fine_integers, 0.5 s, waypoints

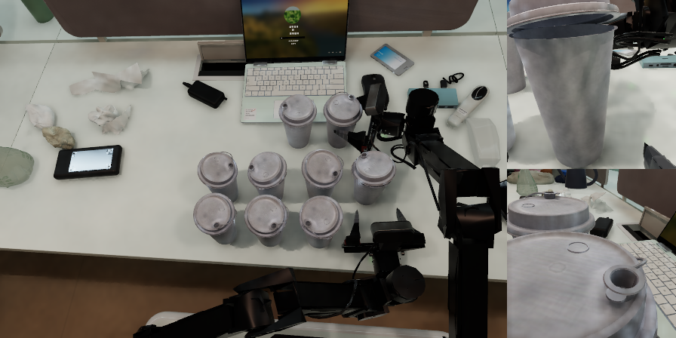R 557 -100 99, 22 97 -9, 97 -22 -1, 86. L 318 -174 67, 99 10 -4, 10 -99 -4, 87. Camera -14 -17 930, 45 14 -88, 8 -99 -11
55730,-10002,9913,-14485,-11411,-13128,8629,31814,-17431,6676,-22030,-610,-21018,8725

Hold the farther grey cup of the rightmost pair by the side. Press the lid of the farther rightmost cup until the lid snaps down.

55223,-12314,9814,-14598,-11303,-13085,8780,32445,-16900,6164,-22040,-1179,-20820,8780
